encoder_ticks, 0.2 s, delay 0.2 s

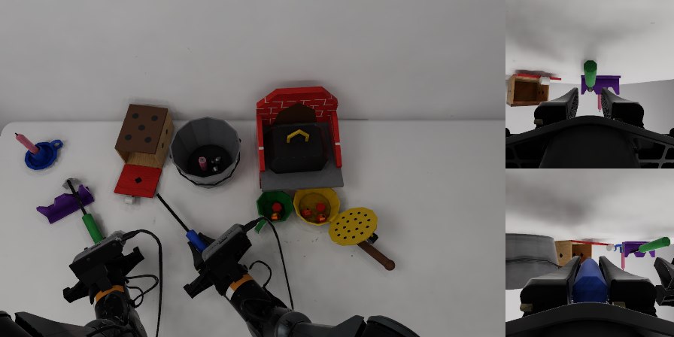R joints 56 129 -56 19 -47 -9, 334 106 49, 69 61 -38, -67 74 0, 19. L joints -30 114 -23 -65 -59 1, 322 300 55, 75 47 -47, -53 85 -1, 31. Camera 143 -3 776, 44 0 -90, 0 -100 0
2688,3512,1406,2261,1509,1948,19,1703,3343,1792,1310,1372,2061,31

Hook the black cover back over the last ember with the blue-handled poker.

2682,3575,1382,2231,1454,1977,0,1703,3343,1792,1310,1372,2061,31
